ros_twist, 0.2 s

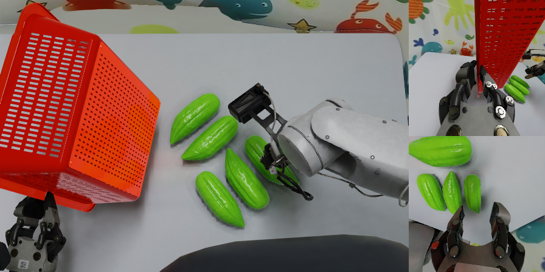R 380 -111 91, 13 10 -99, 59 -81 -1, 60. L 285 283 223, 99 -16 -1, -16 -96 24, 6. Camera 187 34 1026, 23 -1 -97, -3 -100 0

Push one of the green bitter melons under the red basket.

right_twist: {linear: {x: 0.011, y: -0.014, z: 0.021}, angular: {x: -0.01, y: -0.01, z: 0.00}}
right_gripper: {position: 0.060}
left_twist: {linear: {x: -0.001, y: -0.003, z: 0.001}, angular: {x: -0.06, y: -0.02, z: -0.05}}
left_gripper: {position: 0.000}
